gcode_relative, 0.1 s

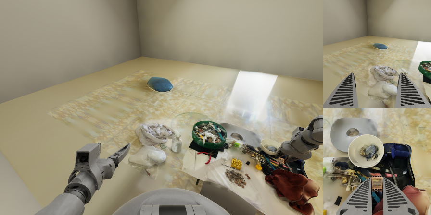R 492 -634 76, 27 -18 -95, -55 -84 0, 29. L 408 242 290, 93 -2 -36, -2 -100 0, 119. Base. Camera 38 26 737, 83 2 -56, 1 -100 -2

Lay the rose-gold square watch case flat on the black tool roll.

T1 G91 G1 X-1.5 Y-4.2 Z-3.5 A0.0 B0.2 C-0.1 S25.7
